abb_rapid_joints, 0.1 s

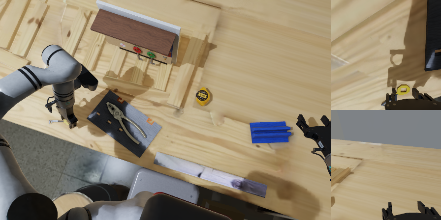R joints 10 112 -47 -116 -131 -89 149, 422 -333 159, 79 19 -58, 26 -96 4, 64. L joints -36 -63 134 76 99 95 -175, 192 435 16, -39 20 -90, -46 -89 0, 43. Camera 173 51 794, 21 7 -97, 32 -95 0
T_ROB_R: MoveAbsJ [9.8,112.4,-46.8,-115.5,-130.7,-89.5,148.7], vmax, fine, tool0;
T_ROB_R: g_MoveTo 64.2;
T_ROB_L: MoveAbsJ [-35.7,-62.8,134.0,76.1,99.1,94.5,-175.2], vmax, fine, tool0;
T_ROB_L: g_MoveTo 42.8;

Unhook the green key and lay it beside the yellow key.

T_ROB_L: MoveAbsJ [-35.6,-61.4,132.8,78.0,98.0,95.1,-176.4], vmax, fine, tool0;
T_ROB_L: g_MoveTo 43.0;
